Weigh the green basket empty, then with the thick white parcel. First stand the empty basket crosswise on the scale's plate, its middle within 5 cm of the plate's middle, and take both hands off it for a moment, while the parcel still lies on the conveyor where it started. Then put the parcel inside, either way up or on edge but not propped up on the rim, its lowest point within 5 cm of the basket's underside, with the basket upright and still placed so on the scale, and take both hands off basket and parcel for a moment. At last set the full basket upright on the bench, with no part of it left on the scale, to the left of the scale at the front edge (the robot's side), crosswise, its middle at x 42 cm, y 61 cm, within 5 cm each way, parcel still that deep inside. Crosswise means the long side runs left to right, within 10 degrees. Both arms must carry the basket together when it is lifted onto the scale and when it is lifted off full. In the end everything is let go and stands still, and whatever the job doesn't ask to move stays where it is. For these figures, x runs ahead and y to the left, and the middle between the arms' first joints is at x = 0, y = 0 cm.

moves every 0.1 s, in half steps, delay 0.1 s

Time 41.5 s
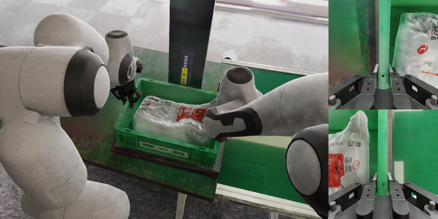C550 R559693399506597523596500472016e570568290 L466692424500600500596500473015e453566326

hold
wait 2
R492498500 L487500504
R482498503 L477500507
R457498509 L454500512
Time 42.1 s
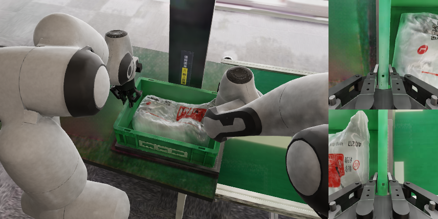C550 R557692399506597523596501472016e570568290 L465692425500600500596500473015e453566326

R442500514 L438500517500502500490
R432502517 L429502520
R434502516 L431502521
R438500517499502498490 L433500521
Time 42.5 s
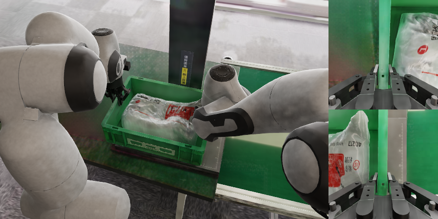C550 R545692401506597523596501472016e569569293 L453692428500600500596500473015e451566327

R436500516 L431500521500502500490
R434500516 L429500522
R434502516 L431500521
R436502518 L432500523500502500490
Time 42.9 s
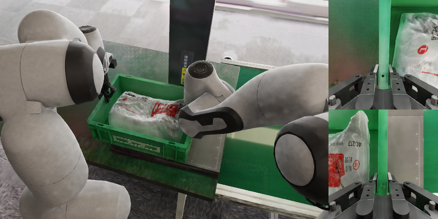C550 R530692404506597523596501472016e568571299 L438692431500600500596500472015e449567331

R436502516 L432500523
R436502516501502497490 L432500523
R434502516 L432500523
R434502516 L431500521500502500490
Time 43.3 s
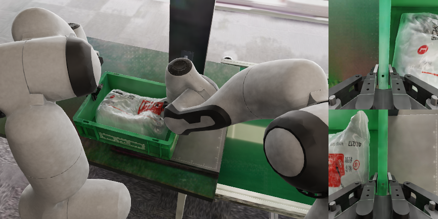C550 R516692407506597523596501471016e566575305 L424692435500600500596500471015e447569335

R436500518 L431500521
R436500518499502498490 L432500523500504500490
R434502518 L432500523
R434502518 L432502523
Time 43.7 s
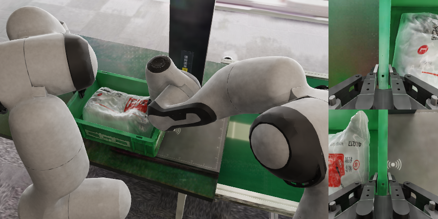C550 R502692410506597523595501470016e561579311 L410692438500600499596500470015e444571340

R436502518 L432500523
R436500518 L432500523
R434500516501502497490 L430500524502504499490
R434502516 L430500524
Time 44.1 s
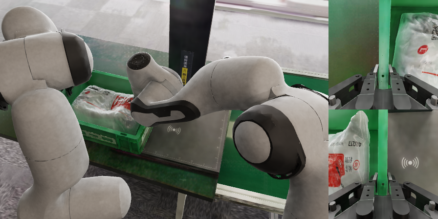C550 R487692413506597523595501470016e556585317 L396692442500600499595500470015e440575346

R434504516 L430500524
R437502520499502496490 L432500525
R437502520 L433500527
R434502516 L431500526
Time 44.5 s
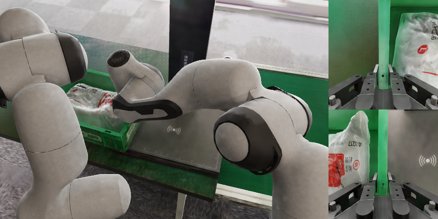C550 R473692416506597522595501469016e548592322 L382692445500600500595500469015e435579351

R433504514501504497490 L431498526e482532535
R436510516 L432504525502502499490e482536535
R440516515 L437512526
R450526514 L448522522
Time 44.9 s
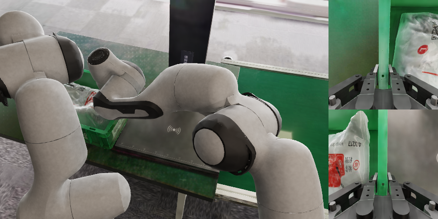C550 R458693419507597523595501468016e539601326 L367693449500600499595500468015e430585357

R459530509 L455524518
R475528506 L471522515502504499490
R483526505 L481520512
R490526503 L486522510
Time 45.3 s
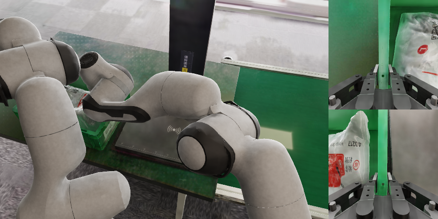C550 R450698420507597522595501468016e533610328 L359698451500600499595499468015e426591362

R492528502 L488524510
R496520501 L492514509
R498518501 L494510508
R498516501 L496510508
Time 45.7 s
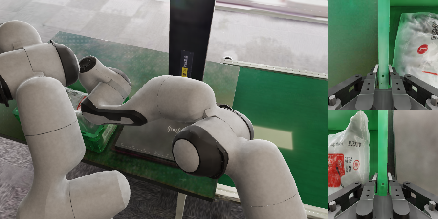C550 R448702421507597522595501468016e531614328 L357703451501600499595499468015e424594364

R499520498 L496516508
R500518500 L496512508
R500514500 L496508508
R498514501 L496508508
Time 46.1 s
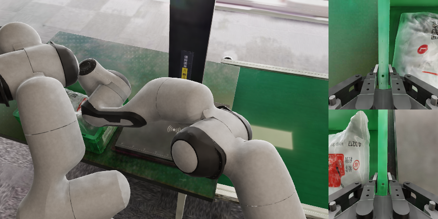C550 R448705420507597522595501468016e530615329 L357705451501600499595499467015e424595365

R497520499 L494514506
R498518501 L496512508
R503510501 L499504509
R504506499 L500502508
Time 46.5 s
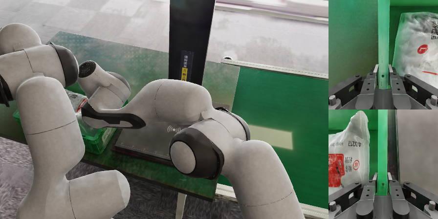C550 R447706421507597523595501468016e529616329 L356707451500600499595499467015e423596365

R504506499 L500502506
R504506499 L500504506
R504506499 L500502506
R504506499 L500502506
R504506499 L500504506
R504506499 L500502506
R504506499 L500502506
R504506499 L500502506
R504506499 L500504506
R504506499 L500504506
R504506499 L500502506
R504504499499502498517 L500502506503500501517
R504504499499502498517 L500500506503500501517
R504504499499502498517 L500500506503500501517
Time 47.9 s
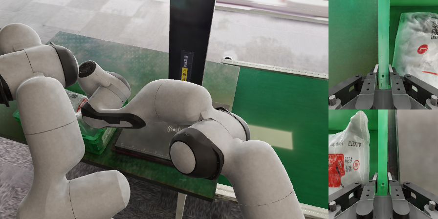C550 R447706421507597522595500467020e529616329 L355707451500600500595500468019e423596365

R497506497500500500509 L509500501499502498509
R497500497 L513492500
R497486499 L513484502
R504462499502500499505 L507462502499502498504
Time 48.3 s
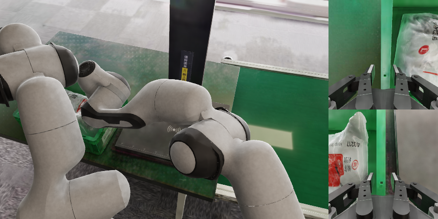C550 R447706421508597522594500467032e529615329 L355706452499600500595501468032e424596365

R509446495499500498505 L504446499
R522430489497500499522 L500426500499502498522
R533424486498500501519 L499416503499502498519
R543434483498500501540 L495422504499502498540
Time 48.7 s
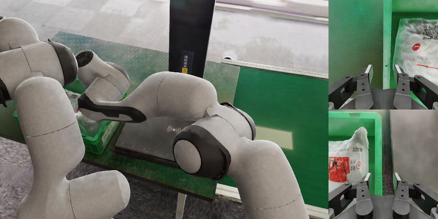C550 R450693420509597523594499467045e532609326 L354693452499600501595501468044e424592362

R542446479498500501536 L493432504499500498537
R529468485498500501527 L497458503499500498528
R518480490501500502518 L501474502499502498520
R506494494501500502509 L506492500499502496512
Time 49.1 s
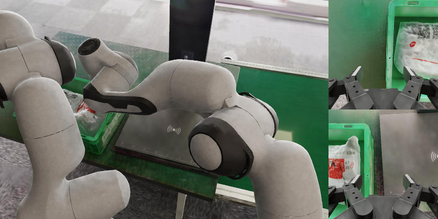C550 R457682417509597523594499467080e538598323 L352680453499600501595501468077e424590360

R503502495 L506498500
L506502500
L507502502
L507502502
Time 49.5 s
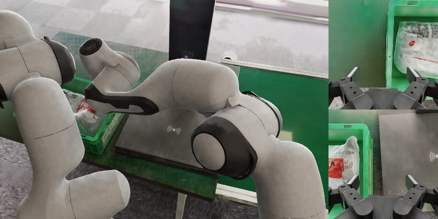C550 R458682417508597523594500467085e539597322 L351679453499600500595501468085e424590360

L507502502
L505502503
hold
hold
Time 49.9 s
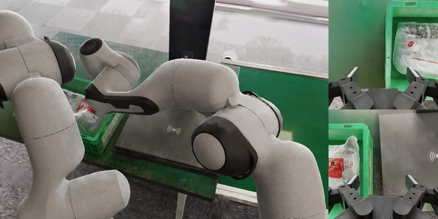C550 R458682417508597523594500467085e539597322 L352680453500600500595500467085e424590360

hold
hold
hold
hold
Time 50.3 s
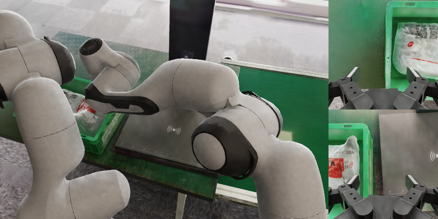C550 R458682417508597523594500467085e539597322 L352680453501600500594500467085e424590360

hold
hold
hold
hold
